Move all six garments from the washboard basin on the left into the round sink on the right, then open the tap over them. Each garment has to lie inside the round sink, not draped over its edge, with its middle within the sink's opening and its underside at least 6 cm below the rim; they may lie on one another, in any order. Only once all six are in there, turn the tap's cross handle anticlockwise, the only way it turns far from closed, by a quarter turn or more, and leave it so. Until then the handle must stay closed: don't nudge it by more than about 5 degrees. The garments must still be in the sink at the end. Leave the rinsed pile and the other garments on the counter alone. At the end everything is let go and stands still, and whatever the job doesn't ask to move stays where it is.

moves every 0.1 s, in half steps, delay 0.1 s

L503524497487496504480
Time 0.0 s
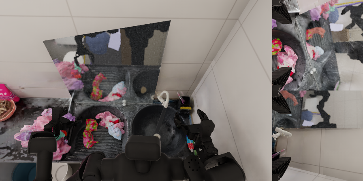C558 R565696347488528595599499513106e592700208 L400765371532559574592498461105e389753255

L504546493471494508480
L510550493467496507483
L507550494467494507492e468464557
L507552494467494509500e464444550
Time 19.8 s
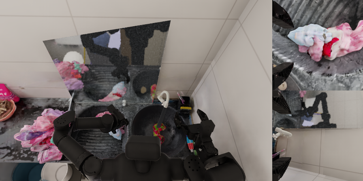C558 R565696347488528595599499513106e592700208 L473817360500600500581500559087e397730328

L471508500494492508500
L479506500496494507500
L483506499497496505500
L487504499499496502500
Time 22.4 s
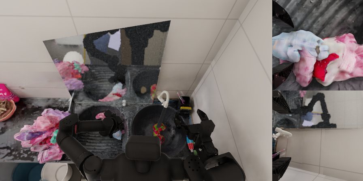C558 R565696347488528595599499513106e592700208 L463839357491599493575511565087e400737328

L501512496
L499512496
L499510496
L499506496
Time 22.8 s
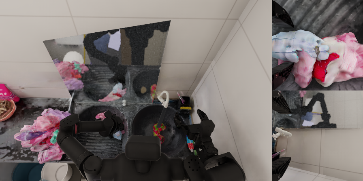C558 R565696347488528595599499513106e592700208 L463840357492599494575511565087e400738328

L501504496e498512494
L501504496e498510494
L501504496
L499502496
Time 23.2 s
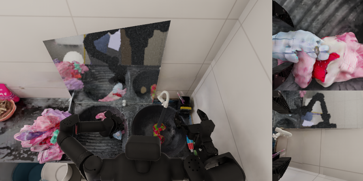C558 R565696347488528595599499513106e592700208 L463841357492599494575511565088e400739328

L499502496
L499502496
L499502496
hold
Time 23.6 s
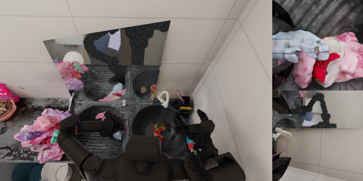C558 R565696347488528595599499513106e592700208 L463841357492599494575511565088e400739328

hold
hold
L499500498498502501460
L499500498498502501460
L496502495498500501460
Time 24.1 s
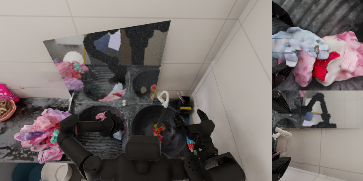C558 R565696347488528595599499513106e592700208 L464840359493600495576509564070e400739328

L490508488497498503460
L482510482493498506460
L482512480493498504460
L484512480493498504460
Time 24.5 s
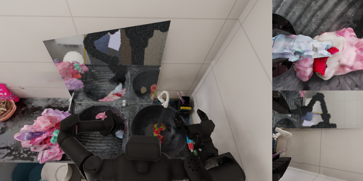C558 R565696347488528595599499513106e592700208 L465840360494600496577508564053e400739328

L484510480493498504460
L485484483493498504490
L487458485493498504490
L495434489500510500490
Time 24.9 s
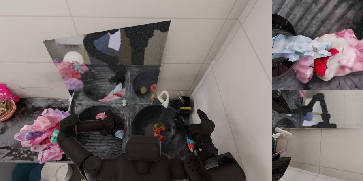C558 R565696347488528595599499513106e592700208 L463836358492599493576511564050e399737327

L508420498508524492460
L519410517515530486460
L529410521517532485460
L535426521517532485490
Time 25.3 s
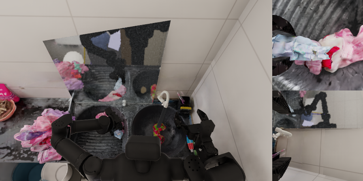C558 R565696347488528595599499513106e592700208 L465823356497600497586504550049e394731324

L533442522517532485490
L535448521517532485490
L541448522517532485490
L546448522515532486490
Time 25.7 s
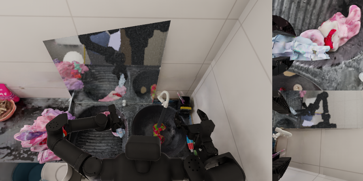C558 R565696347488528595599499513106e592700208 L472812357508600505596491528044e391726322

L546448524515532487462
L549446526517532487478
L550446523517532485478
L530464519510518491478
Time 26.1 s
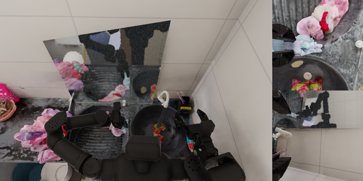C558 R565696347488528595599499513106e592700208 L482803359520597510598480500023e392723323

L513480517507504496490
L505490511
L505492509
L505492509
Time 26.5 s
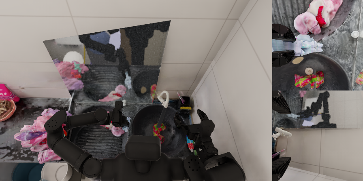C558 R565696347488528595599499513106e592700208 L483801360522597511598479498022e392722324

L505492509
L502494508
L501496504
hold
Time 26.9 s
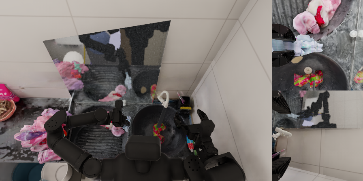C558 R565696347488528595599499513106e592700208 L484800361522597512598478497022e393722324

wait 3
L531504498
L559510494502500501490
L573514486503502503490
L544512488
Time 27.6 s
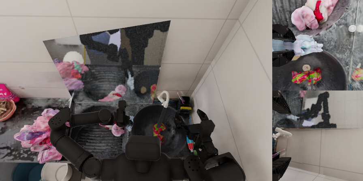C558 R565696347488528595599499513106e592700208 L493801362521596515598479498022e398723330

L544516488501500502490
L556522491503498503490
L570526482
L540518487
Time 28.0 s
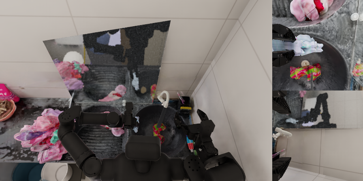C558 R565696347488528595599499513106e592700208 L502804360520596517598480498022e406726336

L533530491502500501490
L540548493
L548560480e557526526
L528538488e536512517
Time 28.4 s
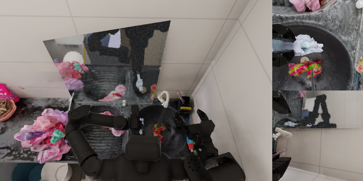C558 R565696347488528595599499513106e592700208 L513812359520596519598480498022e415731341

L518542491
L523558494502500499490
L527574484
L515548487
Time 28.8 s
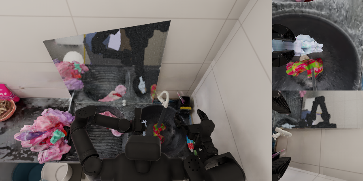C558 R565696347488528595599499513106e592700208 L517820358521596520598479497022e421735343

L511548489
L517560493501500498490
L517576485
L507550488
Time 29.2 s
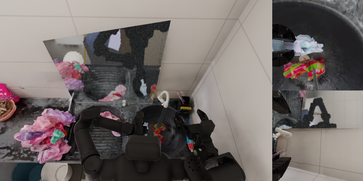C558 R565696347488528595599499513106e592700208 L521832357522595521598478497022e426742343

L507550490
L515562494
L513572488498500501490
L509548489
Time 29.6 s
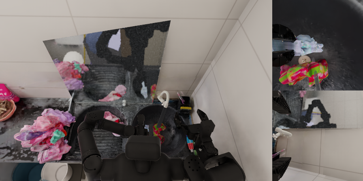C558 R565696347488528595599499513106e592700208 L523841356522595521597478497021e430747343

L505540495
L506538498
L501538498
L503532495
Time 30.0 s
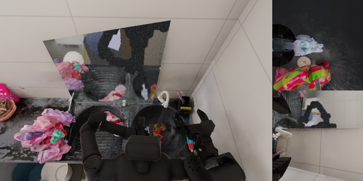C558 R565696347488528595599499513106e592700208 L524849356522595521597478498021e433751342

L503526495
L501522496
L501518496e499518490
L501516496e499518490
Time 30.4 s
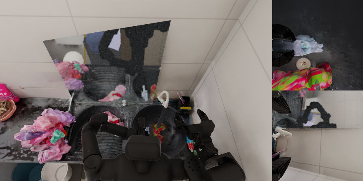C558 R565696347488528595599499513106e592700208 L525854356522595521597478497021e435753341

L501514496
L499514498
L502514499
L499512498
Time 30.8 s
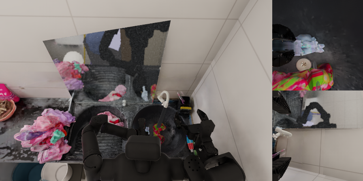C558 R565696347488528595599499513106e592700208 L525856356522595520597478497021e435755340

L498508499
L498504499
L500504500
L500504500
hold
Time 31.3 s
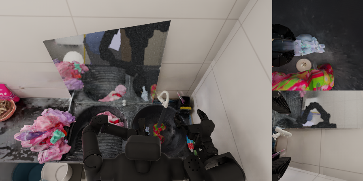C558 R565696347488528595599499513106e592700208 L525857356522595520597478497021e436756340

hold
hold
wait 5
L500500500500500500540
L500500500500500500540
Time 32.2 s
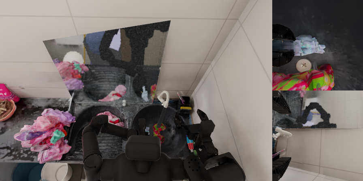C558 R565696347488528595599499513106e592700208 L525857356522595520598478497023e436756340

L499500498499500498538
L501500498499500498519
L497500497500500500508
hold
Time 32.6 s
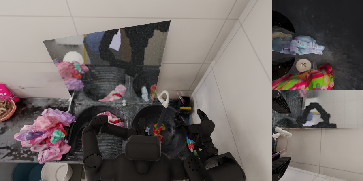C558 R565696347488528595599499513106e592700208 L525857356523595520597477497063e436756339

hold
hold
hold
L494468493
L487436489
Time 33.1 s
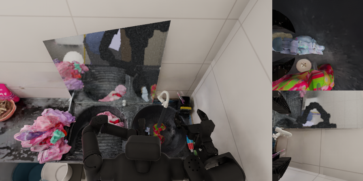C558 R565696347488528595599499513106e592700208 L524856354522596520598478497064e434754340

L490408503500500500500
L493398512498498501500
L496390524498498501500
L497388528498498501500
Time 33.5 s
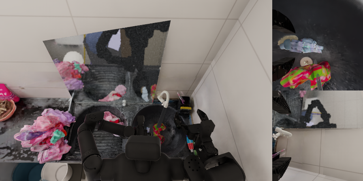C558 R565696347488528595599499513106e592700208 L521837355520596518598480499064e428746342

L482392532496496501500
L465398531497496503500
L449426527495494505500
L443450518493494504500
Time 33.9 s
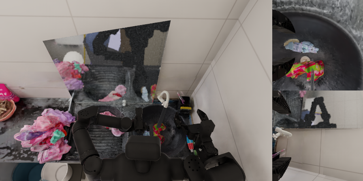C558 R565696347488528595599499513106e592700208 L516820359517597515598482503064e422737343

L437464513491492507500
L435476514493492506500
L435486512493494506500
L429492512491494507500e459470480
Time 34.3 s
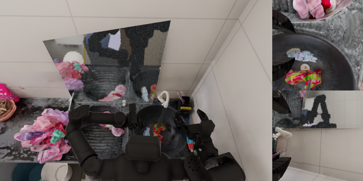C558 R565696347488528595599499513106e592700208 L502814361512599509599487509064e413731340

L430498516491494507500e464472481
L428506518493492506500
L430510516493492506500
L431516513491494507500
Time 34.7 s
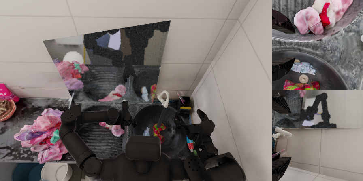C558 R565696347488528595599499513106e592700208 L488814363507600503599492514064e405727336

L432520515491494507500
L436522516493494506500
L460514511497494503500
L469510509497496503500
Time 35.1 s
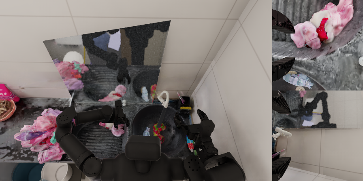C558 R565696347488528595599499513106e592700208 L474819366503600498598498519064e401727332

L469510507495498504500
L467512509497496503500
L473508508
L479506506498498501500
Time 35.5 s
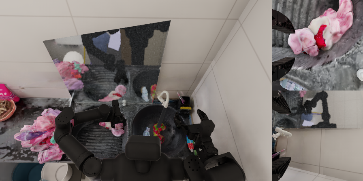C558 R565696347488528595599499513106e592700208 L469820367501600495598500520064e399727331

L483506505
L487504506498498501500
L488504503
L490504503499498502500
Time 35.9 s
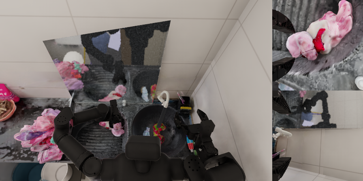C558 R565696347488528595599499513106e592700208 L466822367501600494598501521064e399727330

L490504503
L490504503
L494502502
L496502501
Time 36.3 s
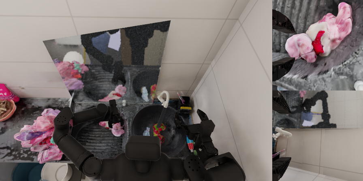C558 R565696347488528595599499513106e592700208 L464822368500600493598502522064e398727330

hold
hold
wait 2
L499530498498496501537
L503560495498494501537
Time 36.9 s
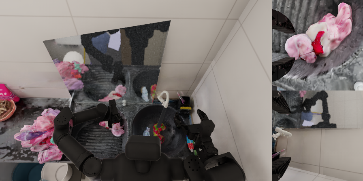C558 R565696347488528595599499513106e592700208 L464823368500600493597502522068e399727330

L502550491496496501528
L502546491498498501512
L503548497500498500500
L502550491
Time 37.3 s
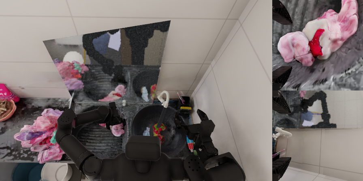C558 R565696347488528595599499513106e592700208 L464834367500600493597502525102e401731331

L501528496
L501522498
L504524499
L501526498
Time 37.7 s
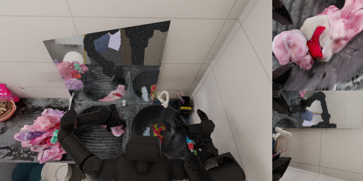C558 R565696347488528595599499513106e592700208 L464840366500600492597502525102e402734332

L501520498
L501516498
L501514498e503516497
L501512498e503516497
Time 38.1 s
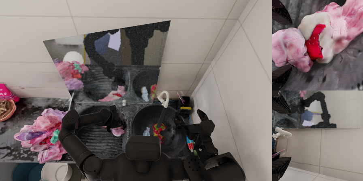C558 R565696347488528595599499513106e592700208 L464844366500600492597502525102e403736332

L501512498
L501512498
L501514498
L501510496
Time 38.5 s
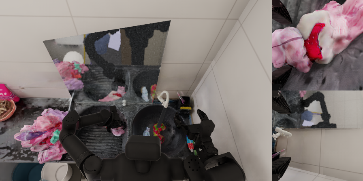C558 R565696347488528595599499513106e592700208 L464846366500600492597502525104e404738332

L503508495
L503506495
L503506495
L503506495
L503506495
L503506495
L503506495
L503506495
L503506495
L503504495
L505504495
L505506495
L503506495
L503500495498498501460
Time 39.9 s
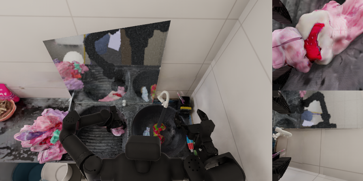C558 R565696347488528595599499513106e592700208 L464846366500600492597502525104e404738332

L505496495498498501460
L503496495500500500460
L495500491499502502460
L495504489498500501460
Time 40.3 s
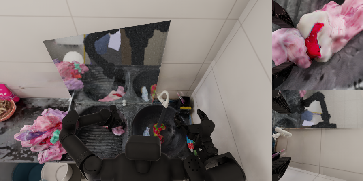C558 R565696347488528595599499513106e592700208 L464844367500600493596502526085e403737331

L497506488498500501460
L499502488498500501460
L499500488498500501460
L501498489498502501460
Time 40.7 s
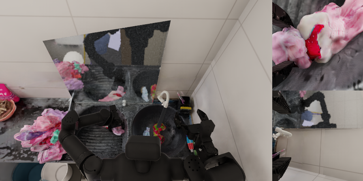C558 R565696347488528595599499513106e592700208 L464843367500600493596502527080e403737331

L501496489496502501460
L502474491496502501460
L502454493498502501460
L504432491499504498460
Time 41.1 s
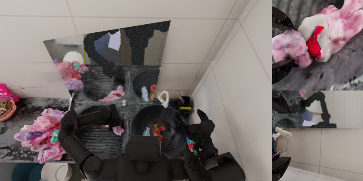C558 R565696347488528595599499513106e592700208 L464839368499600493596503527064e402735331

L505418488503506495460
L510404497506508492460
L513396503508508492470
L525396499512510490485
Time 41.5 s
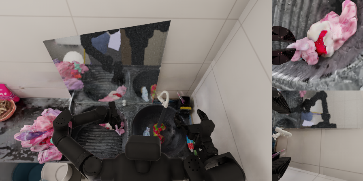C558 R565696347488528595599499513106e592700208 L465823365502600494597499523008e396729327

L534396497514512490500
L552402492517518485500
L564406490522522481500
L573412486522522481500
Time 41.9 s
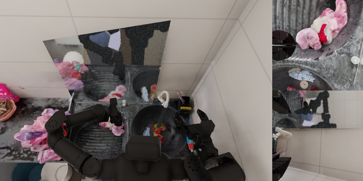C558 R565696347488528595599499513106e592700208 L474801363513599505599486510000e392722324

L577416485522522481500
L547450491513512488500
L516482498505504496500
L501496502
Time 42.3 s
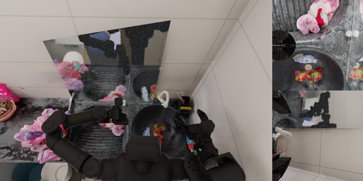C558 R565696347488528595599499513106e592700208 L484790361522597513598478499000e392719323

hold
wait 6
L487526506493490506540
L472552510487480512540
L479544506488484508540
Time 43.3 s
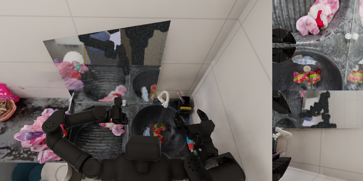C558 R565696347488528595599499513106e592700208 L481794363517598511598482506026e392720324

L479546506488484508540
L472558510485478513540
L478544504488486510540
L480544503488486510529
